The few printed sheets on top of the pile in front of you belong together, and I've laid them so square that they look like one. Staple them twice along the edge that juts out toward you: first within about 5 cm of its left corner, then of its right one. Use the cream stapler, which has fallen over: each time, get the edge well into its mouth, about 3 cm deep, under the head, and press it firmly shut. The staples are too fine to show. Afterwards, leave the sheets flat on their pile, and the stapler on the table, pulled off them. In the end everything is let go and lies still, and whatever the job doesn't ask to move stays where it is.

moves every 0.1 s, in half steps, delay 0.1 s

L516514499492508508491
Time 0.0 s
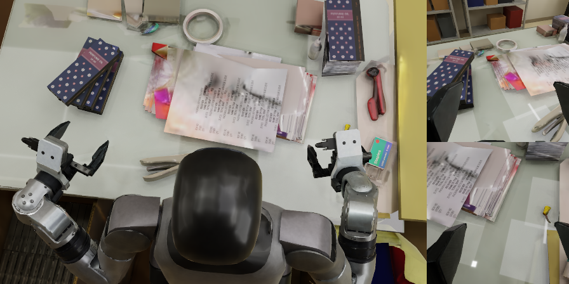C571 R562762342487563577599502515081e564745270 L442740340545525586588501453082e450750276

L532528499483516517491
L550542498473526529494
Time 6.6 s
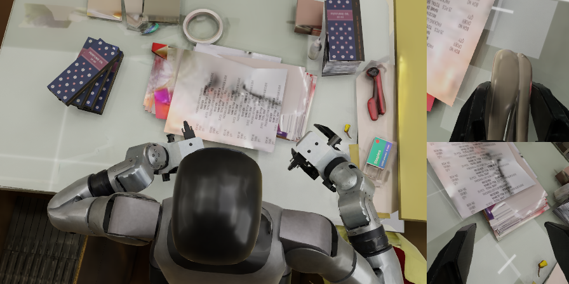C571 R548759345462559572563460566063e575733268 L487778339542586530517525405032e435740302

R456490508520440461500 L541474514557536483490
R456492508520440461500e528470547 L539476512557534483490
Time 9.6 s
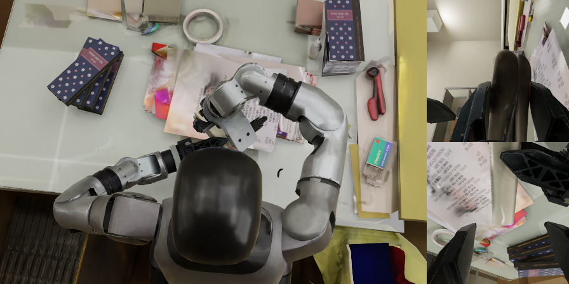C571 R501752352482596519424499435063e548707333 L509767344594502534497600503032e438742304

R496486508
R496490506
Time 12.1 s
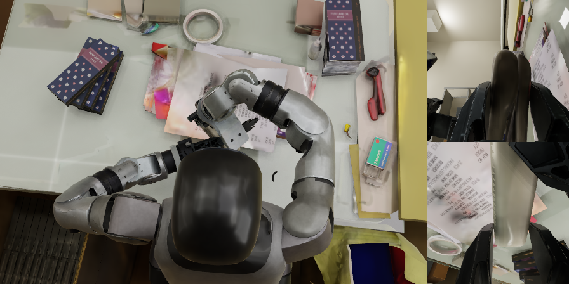C571 R498764357483596523423501437030e543715333 L510767344594503534496600502032e438742304

hold
L500498500502500500531
L500498500502500500531
L500498500502500500527
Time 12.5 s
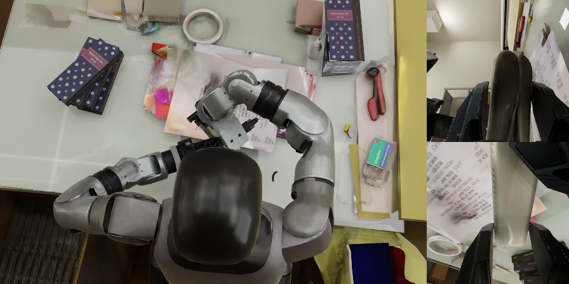C571 R498765357483596523423501436030e543715333 L510767344594502533497600503045e438742304

L498504502500500502508
R498496502 L496508500
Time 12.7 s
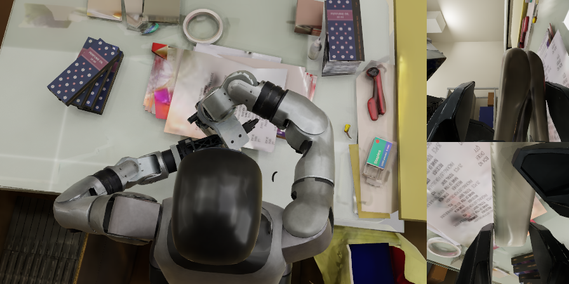C571 R499765357484596522423502436030e543715333 L510766344594500533498600504062e438742304

R498496502 L496508498
R498496502 L498508498
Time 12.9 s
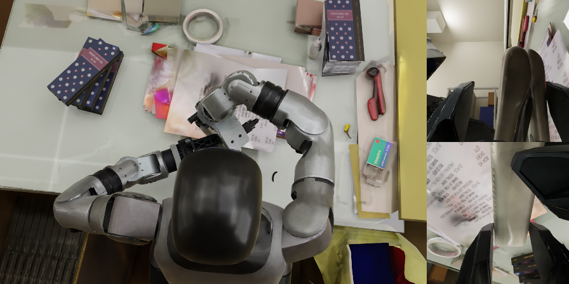C571 R499765357484596522423502436030e543715333 L510766344594500533498600504062e438742304

R498496502 L498508498
R500496502 L471506489
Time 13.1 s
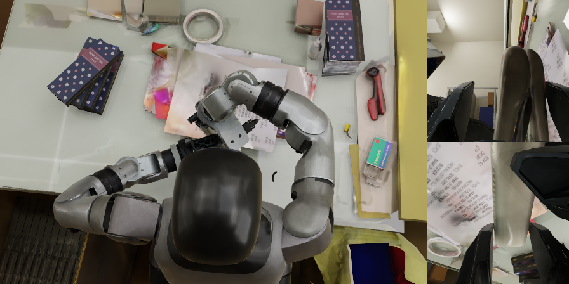C571 R498765357484596522423502436030e543715333 L510766345594501533498600504062e438742304

L447504478
L413492480498496504500
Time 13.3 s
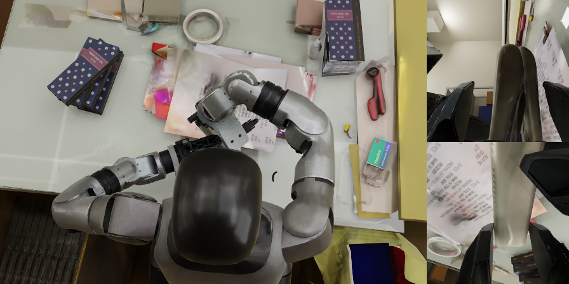C571 R498765357483596522423501436030e543715333 L507767344594502534496600503062e437741303

L397478485500494502500
L378464512498486508500
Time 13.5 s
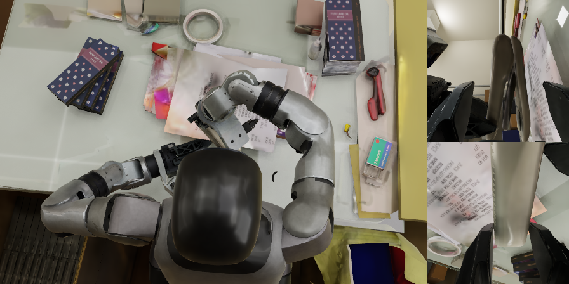C571 R498765357483596522423501436030e543715333 L498768342594505535494600502062e433736301

L371454534499480512500
R488506493500514502490 L366448548497476514500
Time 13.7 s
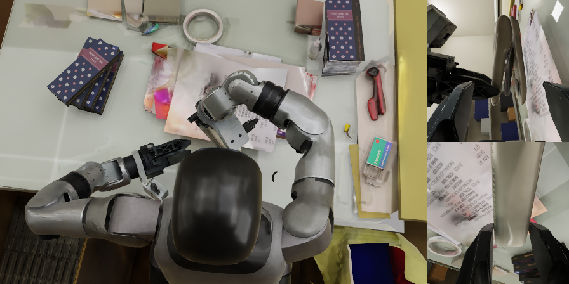C571 R499765357483596522423501436030e543715333 L487765342592509538489599502062e429729299

R477512485502528502490 L364448552497474514500
R463520472502544504490 L362450552497472516500
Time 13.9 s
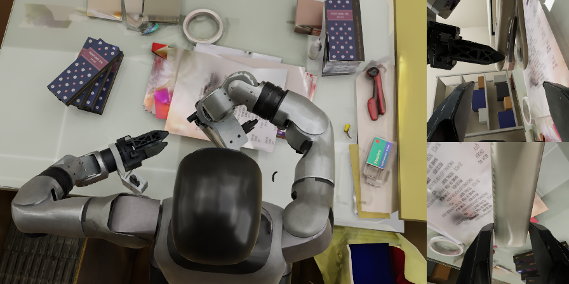C571 R498765357484596524420502440030e543716333 L475761346589515544483599500062e426721299

R456524466502552502490 L360452553497472516500
R454524466502558502490 L388462543497478512500
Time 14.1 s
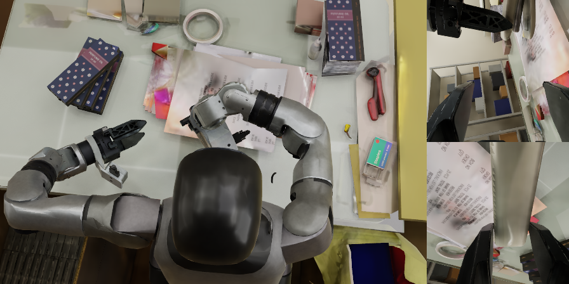C571 R494767355486595527413501451030e541720332 L463757350584520550478598497062e425715299

R456524468504558502490 L411472534498482510500
R461524472506560502490e453524486 L449484516498490508500
